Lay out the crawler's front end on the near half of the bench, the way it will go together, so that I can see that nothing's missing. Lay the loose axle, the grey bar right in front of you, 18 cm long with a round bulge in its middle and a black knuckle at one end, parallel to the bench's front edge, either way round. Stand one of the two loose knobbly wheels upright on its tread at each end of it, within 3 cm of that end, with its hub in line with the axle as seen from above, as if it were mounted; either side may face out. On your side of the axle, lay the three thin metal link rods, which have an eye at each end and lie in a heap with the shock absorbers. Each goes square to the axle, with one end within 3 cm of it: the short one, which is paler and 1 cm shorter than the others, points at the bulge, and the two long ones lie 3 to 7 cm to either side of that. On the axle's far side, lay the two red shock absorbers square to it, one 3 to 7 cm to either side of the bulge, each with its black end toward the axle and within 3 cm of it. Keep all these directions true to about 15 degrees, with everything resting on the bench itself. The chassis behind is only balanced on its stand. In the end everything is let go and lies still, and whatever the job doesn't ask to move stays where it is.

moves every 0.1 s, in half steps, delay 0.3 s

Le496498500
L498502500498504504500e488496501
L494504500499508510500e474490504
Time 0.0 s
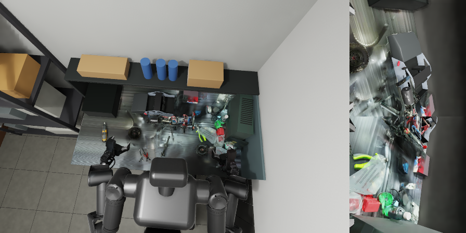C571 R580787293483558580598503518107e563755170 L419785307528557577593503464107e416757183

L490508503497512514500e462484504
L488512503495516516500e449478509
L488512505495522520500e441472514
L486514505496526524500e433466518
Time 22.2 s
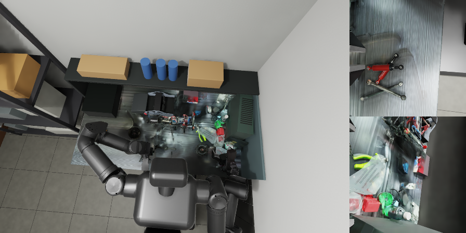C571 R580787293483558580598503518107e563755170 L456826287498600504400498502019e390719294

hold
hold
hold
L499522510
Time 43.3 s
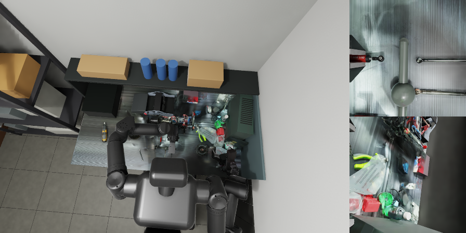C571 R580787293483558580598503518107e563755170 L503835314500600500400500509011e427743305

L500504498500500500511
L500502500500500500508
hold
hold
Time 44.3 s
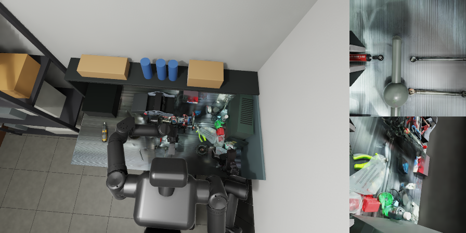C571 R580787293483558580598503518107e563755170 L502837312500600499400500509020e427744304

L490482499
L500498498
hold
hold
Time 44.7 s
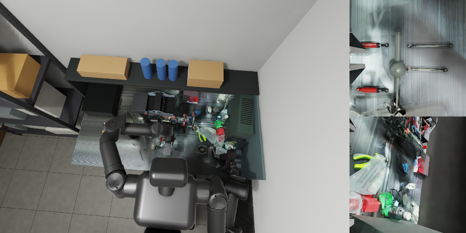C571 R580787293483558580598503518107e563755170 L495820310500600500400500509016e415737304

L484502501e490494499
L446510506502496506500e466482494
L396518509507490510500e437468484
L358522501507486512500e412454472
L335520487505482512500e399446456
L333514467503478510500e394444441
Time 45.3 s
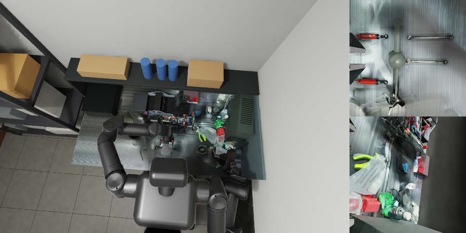C571 R580787293483558580598503518107e563755170 L488821310498600501400498507016e410734303

L348506444500476504500e395448425
L377498428498474496500e402456412
L413492422495472490500e418466409
L449488427497474488500e436478416
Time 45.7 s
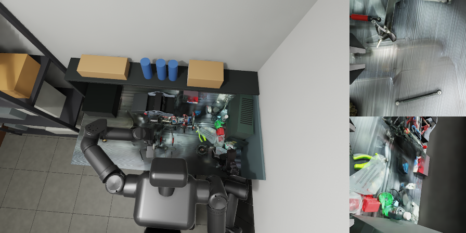C571 R580787293483558580598503518107e563755170 L460825308491600504401491495016e393725295

L476488441497480488500e455490431
L492492462497488492500e475496458
L497496488500494498500e491498483
hold
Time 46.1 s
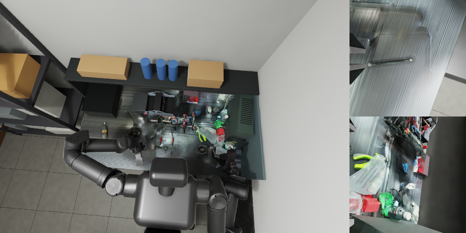C571 R580787293483558580598503518107e563755170 L440824292497600500403498475016e375718277

hold
hold
hold
L500520494500498500500
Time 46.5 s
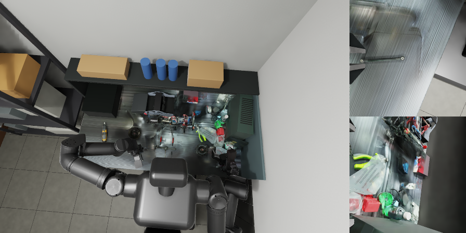C571 R580787293483558580598503518107e563755170 L440823289500600500404500471016e373718273

L501540488500494500500
L501550482500494500500
L501552480498494500500
L499548482
L499544486498496500500
L499534492
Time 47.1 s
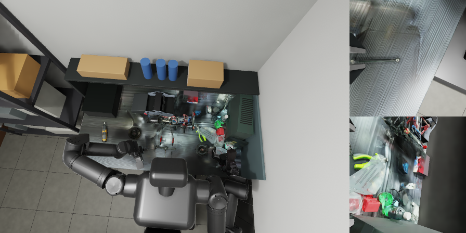C571 R580787293483558580598503518107e563755170 L440830287500600501406500467016e375721275

L498526496
L498516500
L500508500
L500504500500500500484
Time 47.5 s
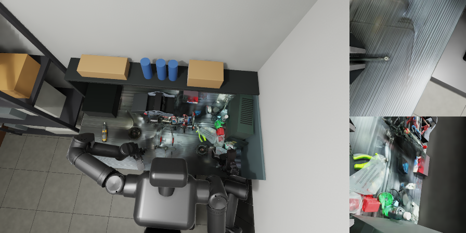C571 R580787293483558580598503518107e563755170 L440838284500600500406500465016e377724279

L500502502500500500484
L500502502500500500493
hold
hold
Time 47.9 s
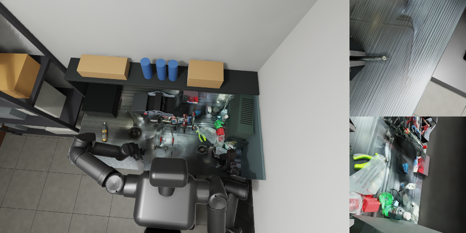C571 R580787293483558580598503518107e563755170 L440840284500600500406500465006e378725279

hold
L500462500
L498422500
L532402502
L560400502
L546440501
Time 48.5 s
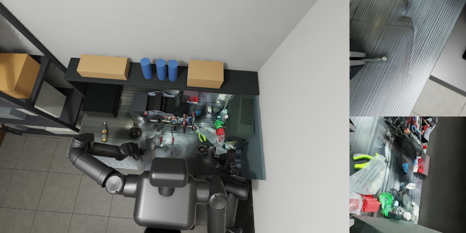C571 R580787293483558580598503518107e563755170 L440835284499600499406499465005e377724278

L518482503
hold
hold
L520508499500510500496
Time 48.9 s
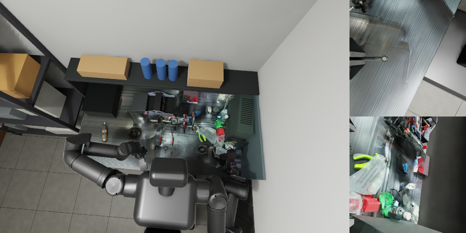C571 R580787293483558580598503518107e563755170 L447820284500600500406500465005e375719276

L540518495500520500496
L548524493500524500496
L548526493500524500496
L548526495500524500496
L548526495500524500496
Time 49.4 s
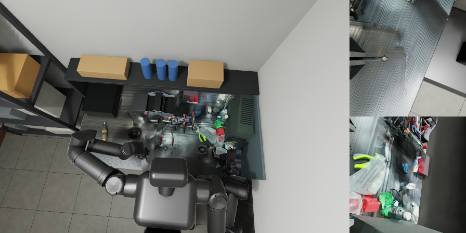C571 R580787293483558580598503518107e563755170 L452822283500600500404500473005e380721283

L548524495500524500496
L548524493500524500496
L548526493500526500496
L548526493500526500496
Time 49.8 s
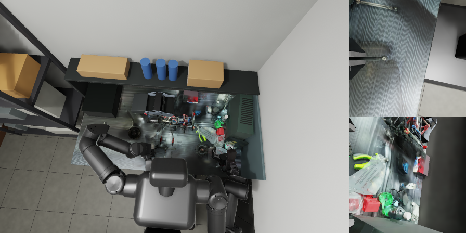C571 R580787293483558580598503518107e563755170 L461827282500600500401500488005e390725294

L540528499502520500496
L532534504500514500496
L516532507500508500496
L505528508
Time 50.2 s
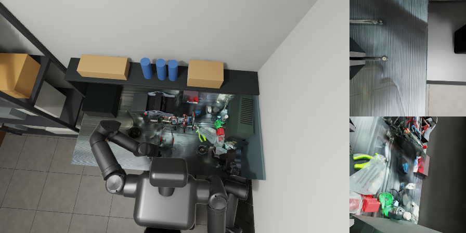C571 R580787293483558580598503518107e563755170 L472832281499600500400499508005e404729302

L500520504
L500514502
L500508502500500500515
L500504500500500500515
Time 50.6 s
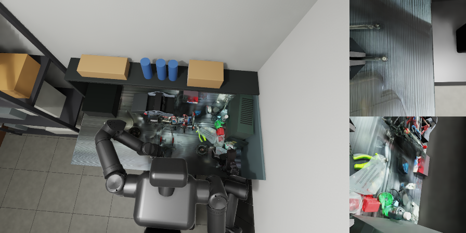C571 R580787293483558580598503518107e563755170 L475838282500600500401500513005e409732304

L500502500500500500512
hold
hold
hold
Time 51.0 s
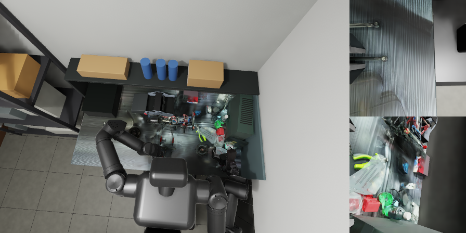C571 R580787293483558580598503518107e563755170 L475840282499600500401499512017e410733304

hold
L500460500
L500420500
L479400521500500498540
L457400541500500498540
L468440536502498500540
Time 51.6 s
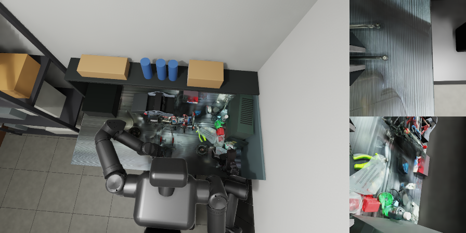C571 R580787293483558580598503518107e563755170 L475835282499600500401499513019e408730303

L493480516504500500540
L500498498500502500540
L500498498500500500531
L500498498500500500516
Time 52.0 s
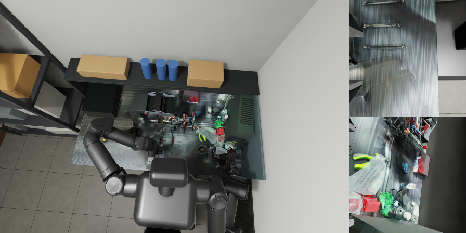C571 R580787293483558580598503518107e563755170 L469820288500600500401500512069e398718301

L500498498500500500505
hold
hold
hold
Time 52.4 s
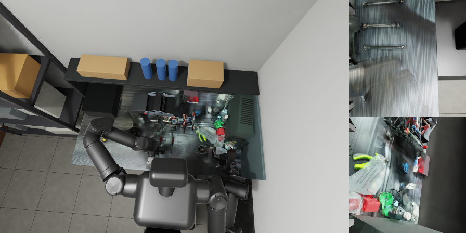C571 R580787293483558580598503518107e563755170 L469820287500600500401500513107e398719300

L495504520506490500500e487508491
L477516572520468497500e460528467
L434530627534440498500e430548434
L369534647541420507500e414554407
L314528628541414515500e417542397
L303516589535426518500e432524404
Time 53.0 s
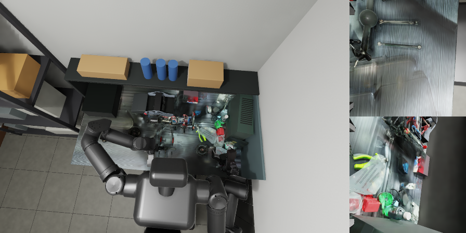C571 R580787293483558580598503518107e563755170 L466822299501599512400501496107e393722295

L354508542521454515500e458510435
L437504510506482506500e482502471
L488500501
hold
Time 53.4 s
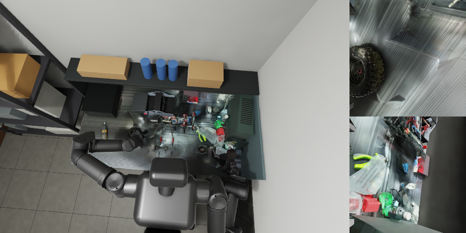C571 R580787293483558580598503518107e563755170 L432826322479592534416500446107e378729278

hold
hold
R500506502e498500500
R500524506502506500500e496500498
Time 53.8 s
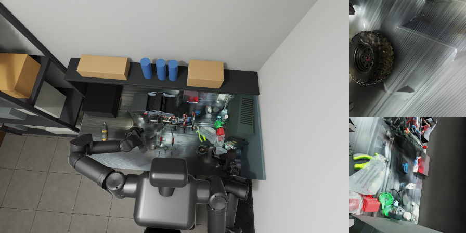C571 R580787293483558580598503518107e563755170 L427826323476591534418500442107e376729275

R499548512502512500500e492500499
R489576509500516500500e488500497
R476592506500516500500e484498497
R456604497498516502500e482498495
R439604488496516502500e480496495
